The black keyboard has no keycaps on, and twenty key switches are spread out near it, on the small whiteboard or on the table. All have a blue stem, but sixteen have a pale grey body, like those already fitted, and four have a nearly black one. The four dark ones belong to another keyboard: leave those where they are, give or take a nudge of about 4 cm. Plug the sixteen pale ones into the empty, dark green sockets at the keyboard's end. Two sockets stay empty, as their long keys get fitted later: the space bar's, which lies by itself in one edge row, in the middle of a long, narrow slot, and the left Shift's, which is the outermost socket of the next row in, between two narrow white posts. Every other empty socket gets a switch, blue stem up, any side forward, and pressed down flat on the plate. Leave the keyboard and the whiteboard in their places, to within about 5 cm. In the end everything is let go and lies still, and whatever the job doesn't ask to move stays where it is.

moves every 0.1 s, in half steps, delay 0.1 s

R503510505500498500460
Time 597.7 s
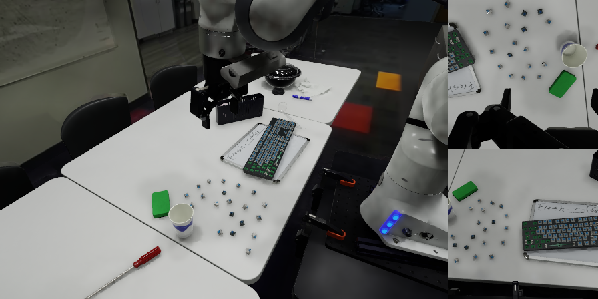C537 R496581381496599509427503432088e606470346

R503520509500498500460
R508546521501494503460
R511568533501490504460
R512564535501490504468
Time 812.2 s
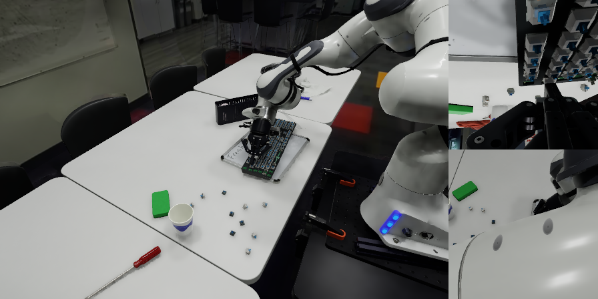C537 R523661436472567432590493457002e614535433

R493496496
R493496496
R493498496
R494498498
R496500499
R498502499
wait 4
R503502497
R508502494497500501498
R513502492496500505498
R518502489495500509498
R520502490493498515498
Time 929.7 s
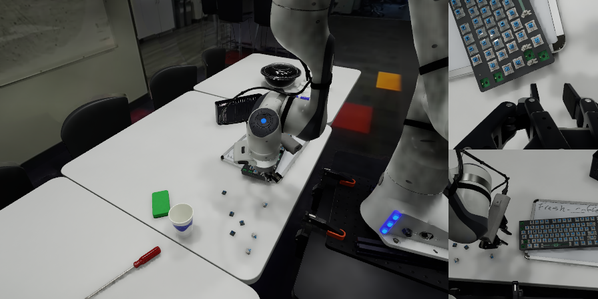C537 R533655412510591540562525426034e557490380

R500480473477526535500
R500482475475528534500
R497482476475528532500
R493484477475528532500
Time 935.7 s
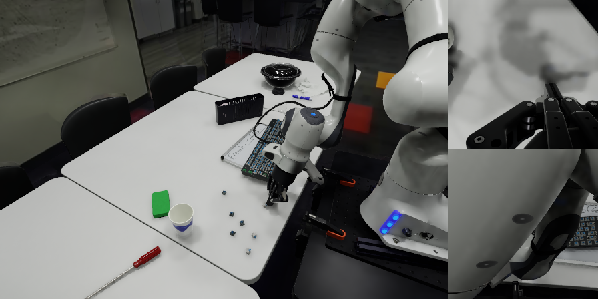C537 R536671395476597496517500402003e593514426

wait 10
R499456502
R500410500
R499384504506496495498
R500372508513494492498
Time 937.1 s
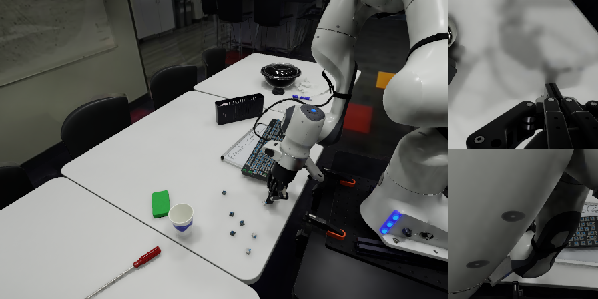C537 R535665396475597493517498402002e591509421

R500398515528484484498e436362369
R500428521538478478498e421384366
R500456527543474471498
R499474535545472470498
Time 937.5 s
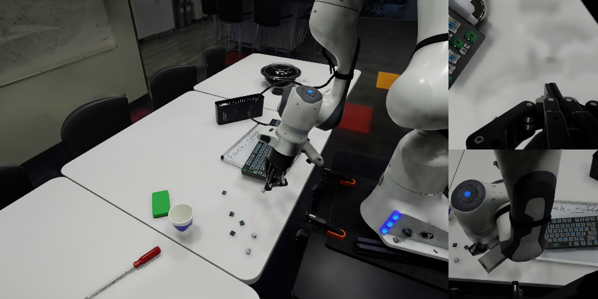C537 R533654399483598504526508404002e583494408

R500486540546470466498
R503490543544470466498
R507494544541472463498
R511496545540472460498
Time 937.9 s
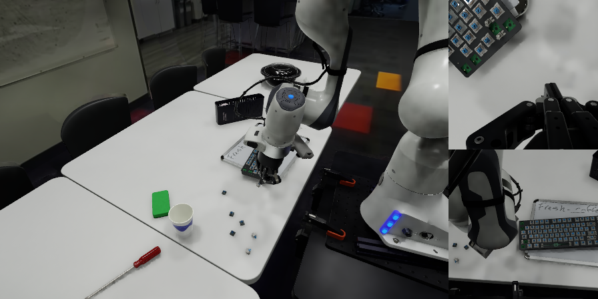C537 R529652405495597524542524412002e572488395

R513498544536472459498
R511500543535472456498
R507500544533474456498
R502502547533474454498
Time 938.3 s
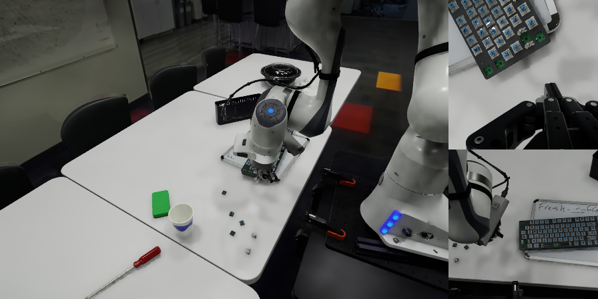C537 R528651411508590542558530424002e567488389

R499508544531476453498
R498514539528476450498
R497520537526478450498
R495522536525480447498
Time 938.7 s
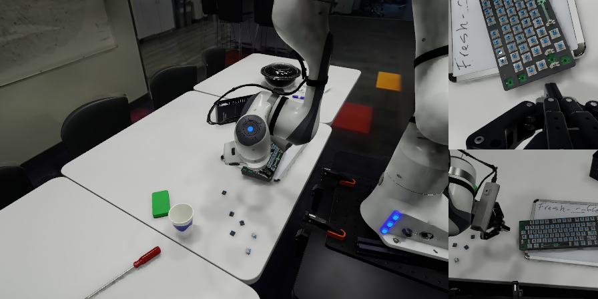C537 R526649419519578559573529438002e560491386

R495524536526482445498
R496524534524484445498
R496524534524486443498
R497524535522488442498
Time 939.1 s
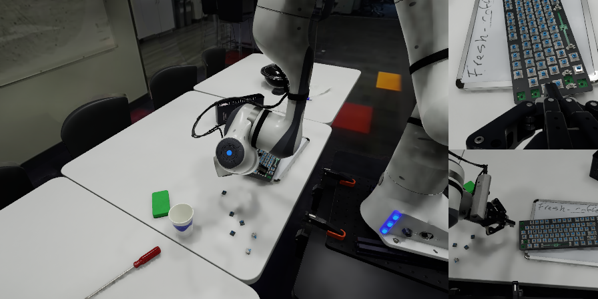C537 R523649425529563572584519449002e552498386

R500528534522490444498
R503532530519492447498
R508532521513496458498
R512534516511500466498
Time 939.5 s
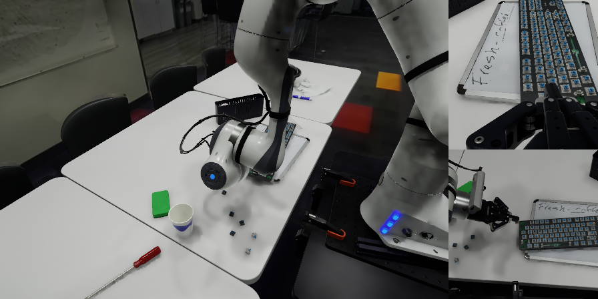C537 R521650430536548580590506457002e543507385

R513532512508502469498
R515528511507502471498
R515530507506502475498
R516530503505502478498
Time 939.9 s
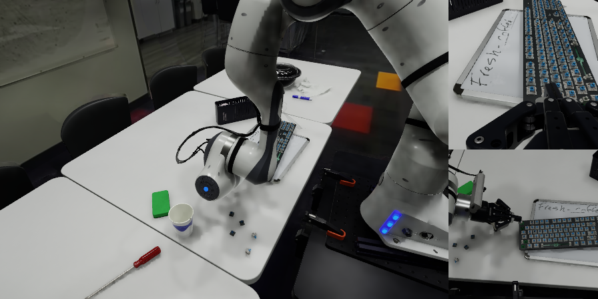C537 R520653432538541583591499458002e539513385

R519528500504504482498
R520524498503504484498
R520520498502504488498
R520516496502504488498
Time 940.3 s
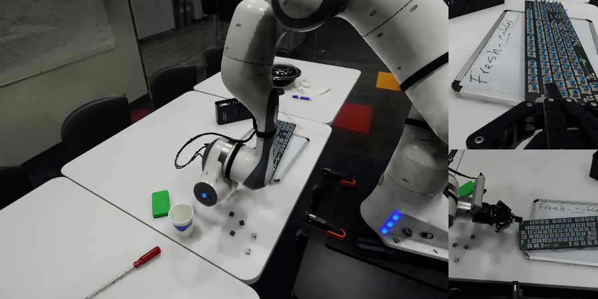C537 R520655433539539583591497459002e537516385

R520512496501504490498
R520510496501504490498
R522510496501504490498
R522510496501504490498
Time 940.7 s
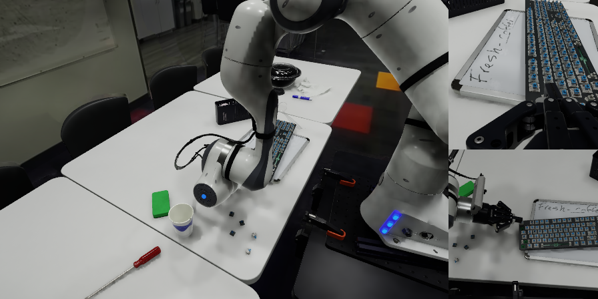C537 R520656433540539583591496459002e536518385

R518510495501504490498
R512508495500504494498
R505506497
hold
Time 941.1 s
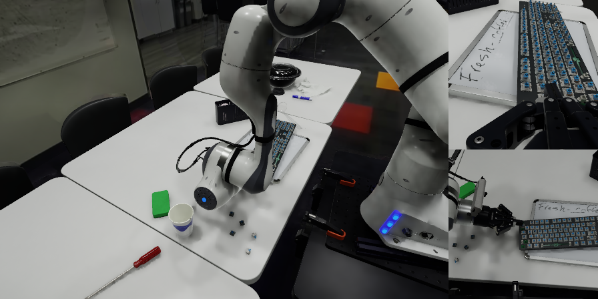C537 R522657432543537583590493457002e536519385

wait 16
R503500499
R504504499
R504506499
R504508499
R503510499
R503514499
R503516499
R503518499
R503520499
R503522499
R503522499
R502522501
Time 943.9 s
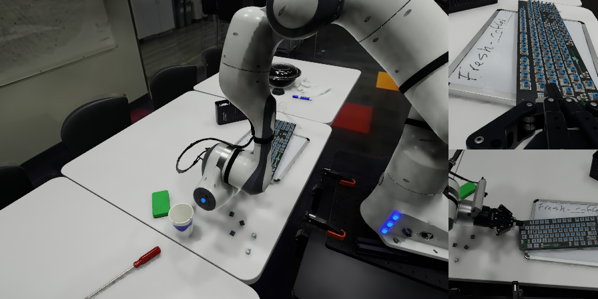C537 R522657432543537583590492457002e535520385

R500520500
R498520499
R498518499
R498518499
R496518501
R495514503
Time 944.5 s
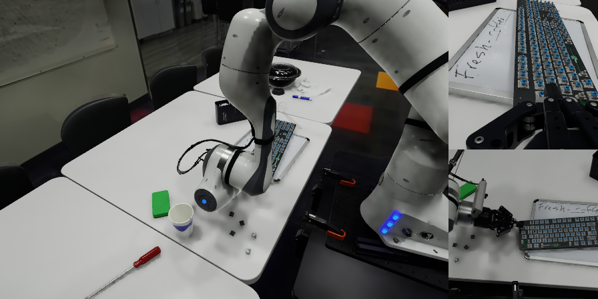C537 R523659432543536582590492456002e535521385

R493510502
R493506502
R495506503
R497504501
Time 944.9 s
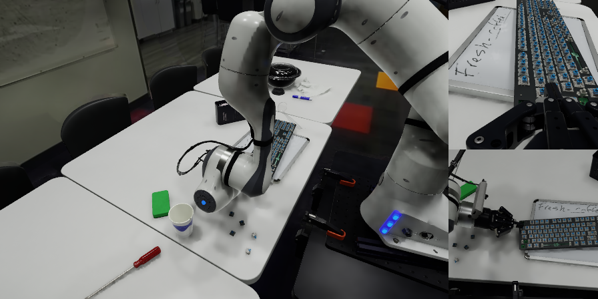C537 R523660432544537582589492456002e535522385

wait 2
R494502498
R492502493
R488502492
R486502491
R484502491
R486502491
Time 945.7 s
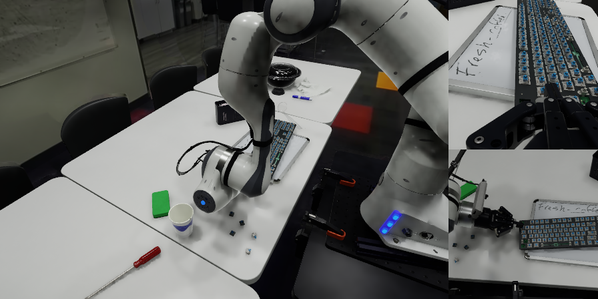C537 R522660432543537582590493456002e535522385

R488502490
R490502491
R494504492
R497504495
R499506496
R501508496
R501508496
R501508496
R501508496
R501508496
R501508496
R501508496
R501508496
R501508496
R498502499
R497498501
R495498503
R493498502
R493498502
R494498500
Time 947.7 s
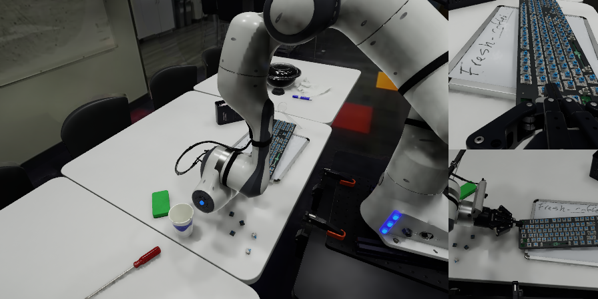C537 R521660432543537582590493456002e535522385

R494498498
R495498496
R495498496
R497498497
R497498497
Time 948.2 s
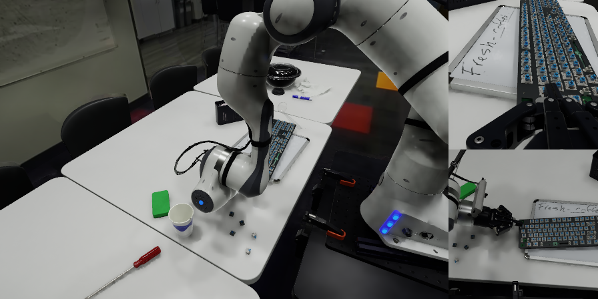C537 R520660432543537582590493456002e534522385

hold
hold
hold
hold
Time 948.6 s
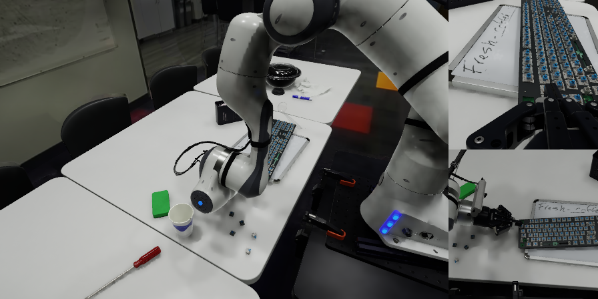C537 R520660432543537582590493457002e534523385

hold
R500498500
R497500501
R495500503
R495502503
R497504503
R499506504
R499504504
R499504504
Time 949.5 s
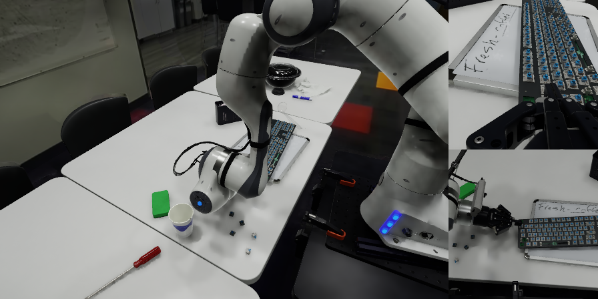C537 R519660432543537583590492457002e534523385

R499502502
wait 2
R506502500
R511500497499502502498
R513500498
R518500497498502508498
R524502497496500511498
R524502497496500511498
R526502496493500515498
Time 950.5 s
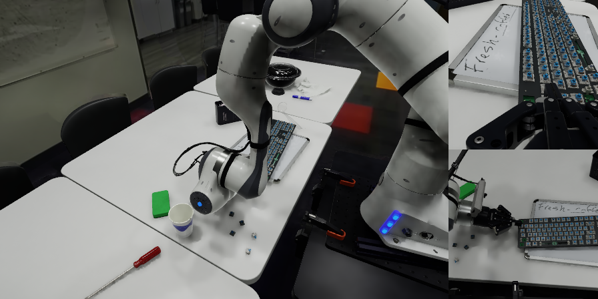C537 R519661432542537583590494457002e534523385

R528502496490502518498
R528502496490502520498
R528502496489502522498
R526502498490502520498
